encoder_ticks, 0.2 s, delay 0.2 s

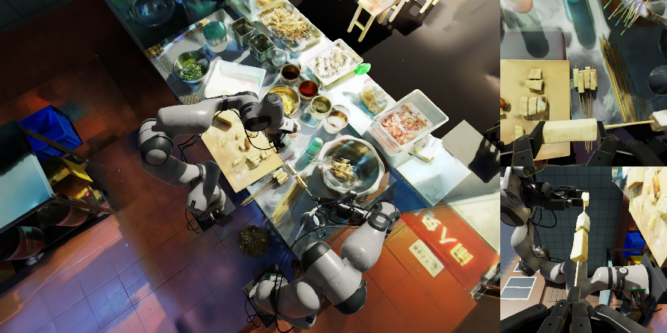R joints 28 21 -31 -121 71 62 -57, 392 -47 343, -50 86 0, -1 0 -100, 2. L joints -54 -40 49 -139 19 111 -16, 406 272 338, -1 -21 -98, -7 -98 21, 64. Camera 35 -19 1440, 18 24 -95, 80 -59 0
2364,2284,1698,674,2851,2756,1401,2,1430,1591,2600,462,2260,3313,1863,64

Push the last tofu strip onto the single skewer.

2364,2284,1698,674,2851,2756,1401,0,1419,1609,2586,461,2248,3326,1831,64
